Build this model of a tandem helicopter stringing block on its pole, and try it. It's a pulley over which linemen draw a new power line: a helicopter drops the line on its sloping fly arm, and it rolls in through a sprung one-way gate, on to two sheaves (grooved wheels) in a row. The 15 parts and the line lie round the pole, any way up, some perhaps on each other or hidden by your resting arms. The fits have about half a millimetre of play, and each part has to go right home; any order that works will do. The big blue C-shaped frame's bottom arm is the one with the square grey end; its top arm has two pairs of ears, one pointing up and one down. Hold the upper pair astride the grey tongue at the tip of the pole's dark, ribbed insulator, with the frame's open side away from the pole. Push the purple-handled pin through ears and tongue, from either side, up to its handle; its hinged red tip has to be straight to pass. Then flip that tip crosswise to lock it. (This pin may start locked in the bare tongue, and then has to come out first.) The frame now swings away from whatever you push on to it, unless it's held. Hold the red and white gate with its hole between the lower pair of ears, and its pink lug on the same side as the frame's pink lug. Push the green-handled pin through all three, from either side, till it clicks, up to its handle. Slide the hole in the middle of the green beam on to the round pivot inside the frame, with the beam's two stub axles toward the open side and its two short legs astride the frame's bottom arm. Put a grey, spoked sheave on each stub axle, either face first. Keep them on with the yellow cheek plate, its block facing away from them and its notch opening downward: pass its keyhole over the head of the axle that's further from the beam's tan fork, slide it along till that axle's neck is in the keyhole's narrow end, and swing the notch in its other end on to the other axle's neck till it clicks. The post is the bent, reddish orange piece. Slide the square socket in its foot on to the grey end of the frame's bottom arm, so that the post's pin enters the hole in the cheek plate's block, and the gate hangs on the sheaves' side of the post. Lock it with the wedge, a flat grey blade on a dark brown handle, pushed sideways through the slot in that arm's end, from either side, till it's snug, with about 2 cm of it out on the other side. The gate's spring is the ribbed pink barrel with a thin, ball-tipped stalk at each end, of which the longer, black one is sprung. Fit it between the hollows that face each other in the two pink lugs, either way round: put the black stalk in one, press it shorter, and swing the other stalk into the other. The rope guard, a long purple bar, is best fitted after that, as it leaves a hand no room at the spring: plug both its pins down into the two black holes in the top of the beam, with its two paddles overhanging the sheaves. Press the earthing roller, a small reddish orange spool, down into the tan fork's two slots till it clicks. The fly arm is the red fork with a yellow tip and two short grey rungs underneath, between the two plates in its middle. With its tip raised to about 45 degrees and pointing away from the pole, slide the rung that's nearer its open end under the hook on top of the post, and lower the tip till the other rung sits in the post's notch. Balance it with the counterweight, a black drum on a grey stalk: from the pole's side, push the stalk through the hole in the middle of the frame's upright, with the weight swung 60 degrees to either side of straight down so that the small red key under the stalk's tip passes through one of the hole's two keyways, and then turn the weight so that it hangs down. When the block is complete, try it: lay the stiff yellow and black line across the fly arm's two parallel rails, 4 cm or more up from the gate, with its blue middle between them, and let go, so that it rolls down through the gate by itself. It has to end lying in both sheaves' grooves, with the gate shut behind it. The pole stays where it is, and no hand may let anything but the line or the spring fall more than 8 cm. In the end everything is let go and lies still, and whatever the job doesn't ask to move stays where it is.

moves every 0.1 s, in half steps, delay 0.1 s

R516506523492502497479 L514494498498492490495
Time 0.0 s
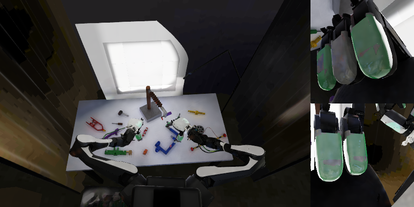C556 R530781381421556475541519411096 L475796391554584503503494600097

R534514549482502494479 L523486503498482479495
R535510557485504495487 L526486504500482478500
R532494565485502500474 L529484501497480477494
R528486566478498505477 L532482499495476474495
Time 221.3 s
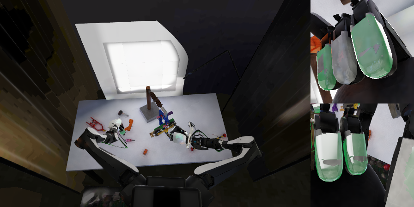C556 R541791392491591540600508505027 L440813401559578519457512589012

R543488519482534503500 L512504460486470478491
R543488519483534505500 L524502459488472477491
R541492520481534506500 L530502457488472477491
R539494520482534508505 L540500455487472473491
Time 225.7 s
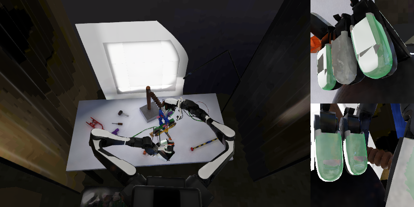C556 R513779417415516449550494414029 L531788366559531575526580446012

R486504493 L517494521496494495491
R489502494 L515496515496496495491
R488502492 L513496514498496494491
R487500490 L513496514498496494491
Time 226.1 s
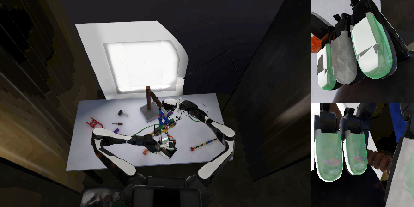C556 R512780417415517451549494413029 L533787370556532577530578445012

R485500489 L513496514496494495491
R484500487 L513496514497494497491
R484500487500496500494 L510496509
R484498487500496500494 L508498503
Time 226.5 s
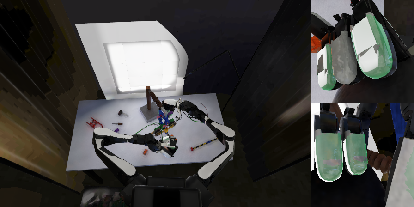C556 R512780417414518452548494412029 L535787372554533578534576445012

R486498487 L504498500
R486498487499494503500
R486498487499494503500
R486496487497494503500
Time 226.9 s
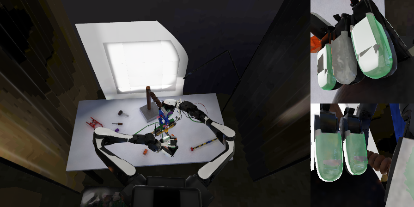C556 R512781417414519452548495412028 L535787372554532578534576445012

R486498487497496503492
R486498488498496501492
R489498489498496501494
R489498489
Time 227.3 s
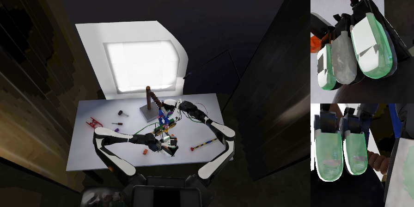C556 R512781417414518452547494412022 L535787372554532578534576445012

R490500491
R492500492
R492500492
R492498492498496501488
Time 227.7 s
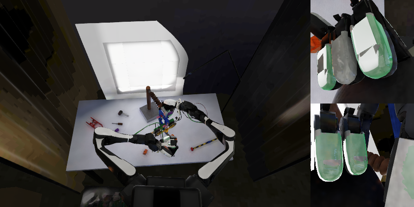C556 R512781417414518452548494412021 L535787372554532578534576445012

R492498492498496501488
R493500494500498500493
R495500498
R497500497
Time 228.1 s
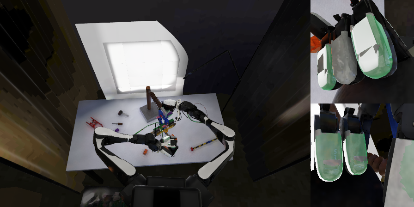C556 R511781416415517451549493413015 L535787372554532578534576445012

R497500497
R497500497500498500489
R497500497
R497500497
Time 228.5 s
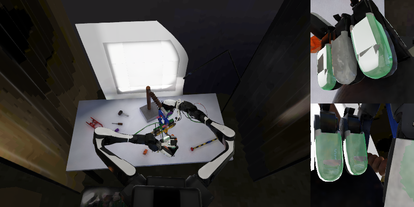C556 R511781416415517451549494413015 L535787372554532578534576445012

R497500497
R497500497
R497500497
R497500497
R497500497
R497500497
R497500497
R497500497
R497500497
R497500497
R497500497
R497500497
R497500497
R497500497
R497500497
R497500497 L494502500500504500491
R497500497 L487502501501506502491
R497500497 L481504506501506502491
R497500497 L480506509
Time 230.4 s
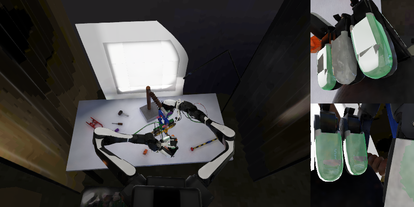C556 R511781416415518451549494413014 L535786371557532575532576443012

R497500497 L484506509
R497500497 L493502505
R497500497
R497500497
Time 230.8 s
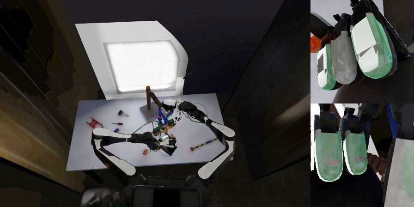C556 R511781416415518451549494413014 L533786373558532575532576444012

R497500497
R497500497
R497500497
R497500497
R497500497
R497500497
R497500497
R497500497
hold
R497500497 L498502496499502503492
R497500497 L495504493
R497500497 L496504495
R497500497
R497500497
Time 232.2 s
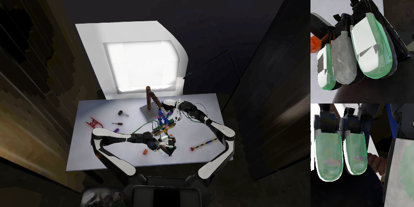C556 R511781416415518451549494413014 L533787372557533575531576443012

R497500497
R497500497
R497500497
R497500497
R497500497
R497500497
R497500497
R497500497
R497500497
R497500497
R497500497 L503498501
R497500497 L506496504
R497500497 L505496502
R497500497
R497500497
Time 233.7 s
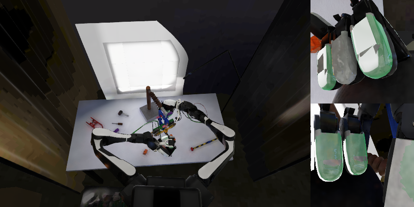C556 R511781416415518451549494413014 L532787372557533575530577443012

R497500497
R497500497
R497500497
R497500497
R497500497
R497500497
R497500497
R497500497
R497500497
R497500497
R497500497 L499500503
R497500497
R497500497 L496502506
R497500497 L492504508
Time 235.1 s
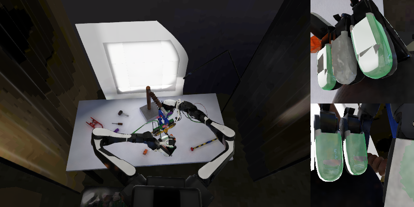C556 R511781416415518451549494413014 L533787373557533575530576443012

R497500497 L494506507
R497500497 L497506503
R497500497 L496502502
R497500497 L494498500
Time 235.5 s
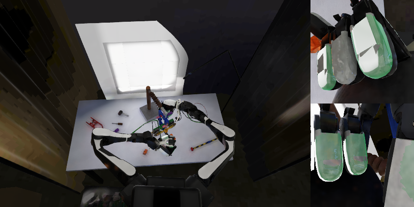C556 R511781416415518451549494413014 L533787373558533575530576443012

R497500497 L496496500
R497500497 L494494502
R497500497 L498496505
L499498509
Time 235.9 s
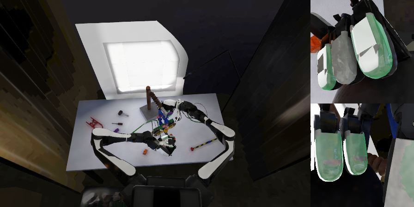C556 R511781416415518451549494413014 L533787373558533575530576443012

R497500497 L500502506
L502506504
R497500497 L497508503
R497500497 L495508504502498499492
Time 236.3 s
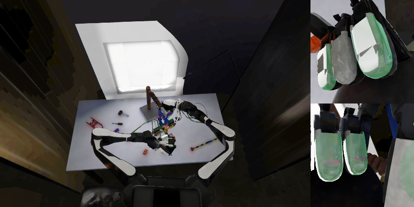C556 R511781416415518451549494413014 L533787374558533575530576443012

R497498497 L492502508
R495498498 L489498511
R495498498 L492498508
R497500497 L492502508
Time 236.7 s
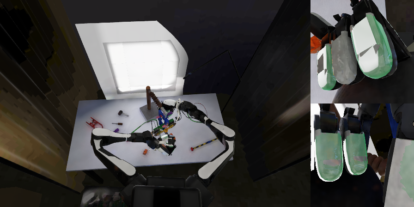C556 R511781416415518451549494413014 L533787374558532575531576443011

R497500497 L494504507
R497498497 L494502507
R497498497 L494502507
R497500497 L493504505
R497500497 L493502505
R497498497 L496502506
R497498497 L497502503
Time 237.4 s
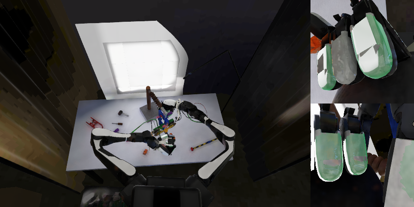C556 R511781416415518451549494413014 L532787374558532575531576443011

R497498497 L497502503
R497500497
R497500497 L502500495
R497500497 L502500495
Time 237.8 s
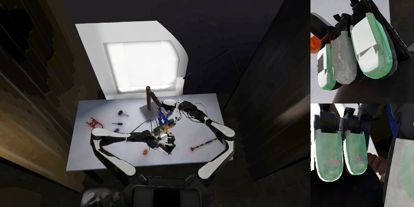C556 R511781416415518451549494413014 L532787376557532576531577444011

R497498497 L502500495
R497498497
R497498497
R497500497 L500502500503502503492
R497500497 L496504502508502503492
R497500497 L493504505
R497500497 L494502511500500500492
R497498497 L492502512
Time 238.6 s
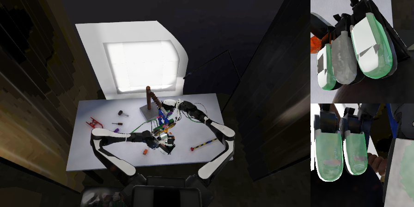C556 R511781416415518451549494413014 L531787376558531576530578446011

R497498497 L491502515503500501492
R497498497 L489502515
R497500497 L487502521501498502492
R497500497 L486502523
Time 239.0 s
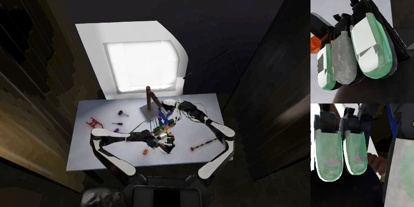C556 R511781416415518451549494413014 L531787376559531575529578445011

R497498497 L487504525503494503492
R497498497 L489504520503496503492
R496500495 L491502515
R496500495 L491502515
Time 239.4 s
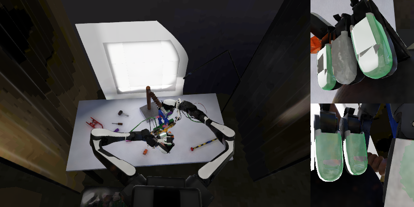C556 R511781417415518451549494413014 L530787378558531575529578445011

R496498495 L490502513
R496498495 L490502513
R496498495 L490504513
R496498495 L492502512
R496500495 L493502509
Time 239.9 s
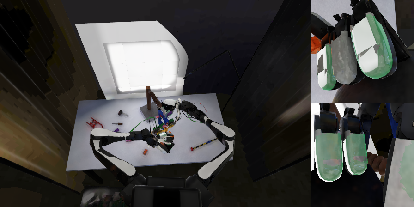C556 R511781417415518451549494413014 L530787378558531575529578445011

R498500494 L494502507
R498500494 L495500504
R498498496
R498498496
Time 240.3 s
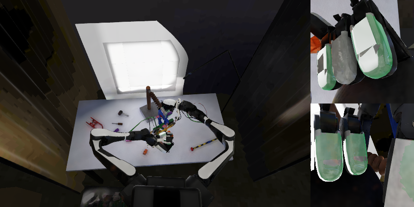C556 R511780417415518451549495413014 L529787379558531576529579446011

R498498496
R498500496
R500500496 L504506494505500502492
R500500496 L507512491513502505492
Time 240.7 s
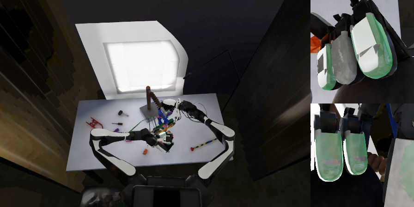C556 R511780417415518451549495413014 L529787380557530576529579447011

R500498496 L502506499504502500492
R500500494 L497500508491500495492
R500500494 L497504503496502500492
R500500494 L500510494507506506492
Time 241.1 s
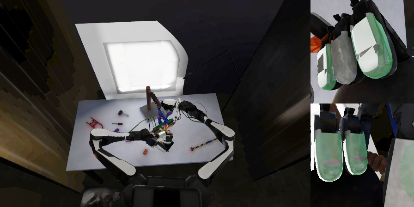C556 R511780417414518452548495413014 L528788381557528577530581449011

R500500496 L497506499499504503492
R500500494 L494502507490502496492
R500500494 L494502507490500496492
R500500494 L500506500501496502492
